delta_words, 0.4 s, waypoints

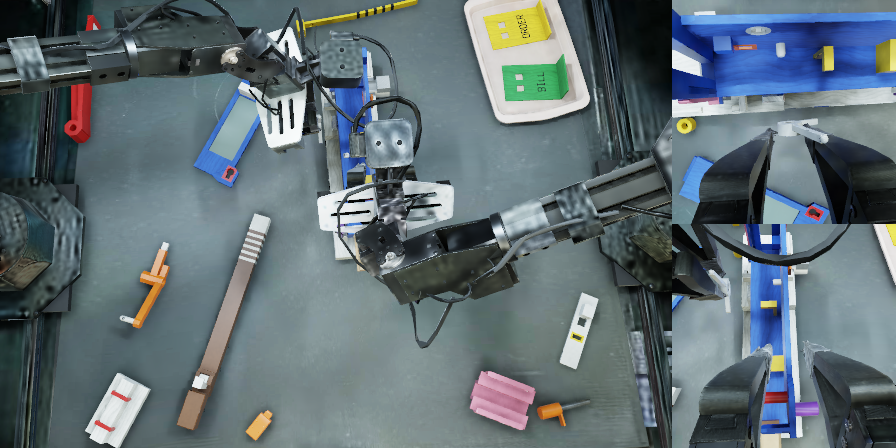R 44 730 255, -7 66 75, 100 0 9, 21. L -38 773 340, 40 91 2, 9 -2 -100, 19. Camera 874, -1 97 24, 100 1 0

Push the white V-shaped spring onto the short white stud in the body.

R up 1 tipaway 0 close 1 L right 15 up 4 away 5 tipaway 1 tipright 1 close 19
